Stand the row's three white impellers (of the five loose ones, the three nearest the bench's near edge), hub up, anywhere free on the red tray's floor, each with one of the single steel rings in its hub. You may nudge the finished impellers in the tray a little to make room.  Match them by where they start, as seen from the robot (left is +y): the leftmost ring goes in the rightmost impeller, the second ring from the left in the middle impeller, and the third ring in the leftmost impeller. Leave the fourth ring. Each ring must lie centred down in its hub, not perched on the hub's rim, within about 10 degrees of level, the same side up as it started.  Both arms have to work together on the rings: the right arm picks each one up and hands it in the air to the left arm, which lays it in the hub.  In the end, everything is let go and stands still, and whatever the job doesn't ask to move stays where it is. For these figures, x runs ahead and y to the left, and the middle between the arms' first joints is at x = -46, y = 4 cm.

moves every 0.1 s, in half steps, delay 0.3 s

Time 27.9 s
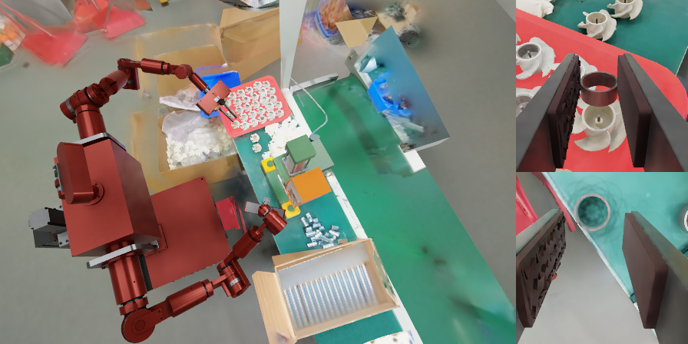C572 R509806299504598517597500477029e472761237 L473796410568549445438499422019e354750453

R499508498 L500506500501500502500
R496516495 L500512500502500503500
R496520495 L502518499
R499522498 L500524500
R500518500 L500522500
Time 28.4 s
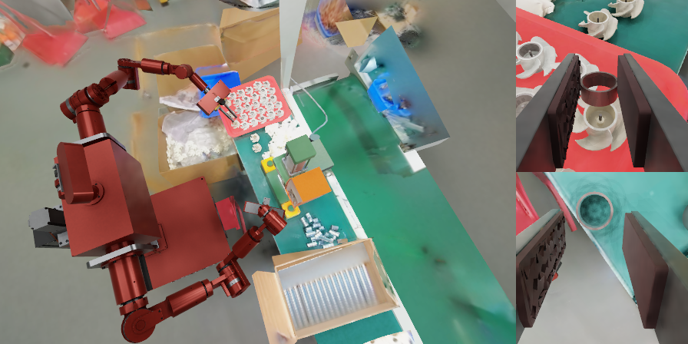C572 R508808299504598517597501477029e471762237 L473797410567550446438499422019e354751453

R500514500 L500518500
R500508500 L500512500
L499510498
L500508500
Re489506506 L500508500
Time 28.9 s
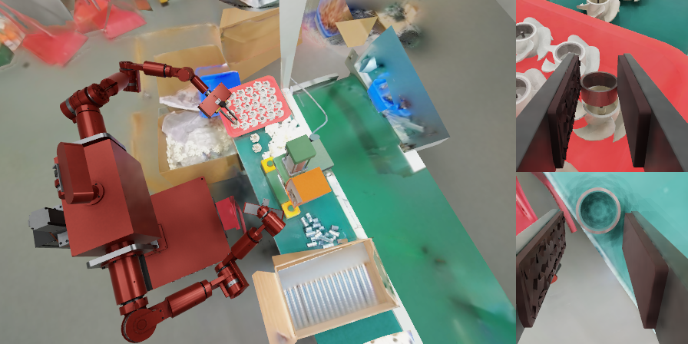C572 R508812299504598517597500477029e469764236 L473802410567550446437500422019e355753451

Re489506506 L500506500
L500506500498500497500
L500504500489500486500
L498502501483500478500
L496500501477500474500
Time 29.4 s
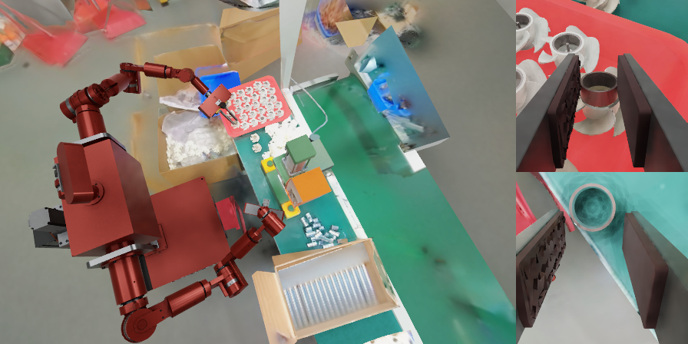C572 R508812298504598517597500477029e469764237 L474803410568549446437500422019e355757448

L494500499476500473500
L498500497485498487500
hold
hold
hold
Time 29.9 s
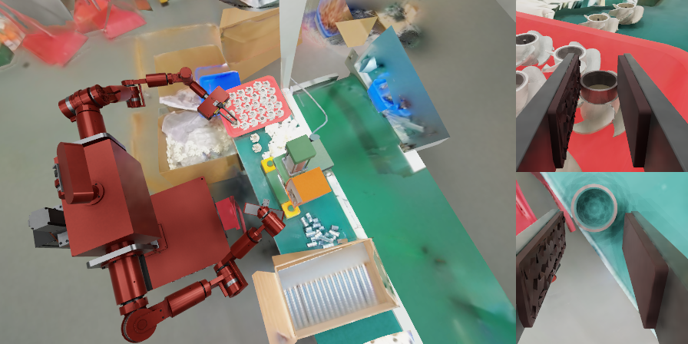C572 R508812298504598517597500477029e469764237 L472804410575525439437500422019e352768439

hold
R500500500500500500485 L500500500500500500514
R500500500500500500485 L500500500500500500508
R500500500500500500495
hold
R500500500500500500495
